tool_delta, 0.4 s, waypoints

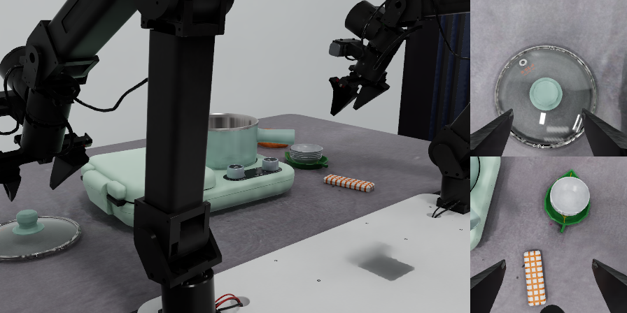R 238 197 1080, -35 87 34, 69 0 72, 87. L -314 266 754, -36 87 33, 66 -1 75, 67. Camera 361, 0 27 96, 100 0 0

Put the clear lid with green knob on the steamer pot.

R500500500500500500501 L497499528500501501499
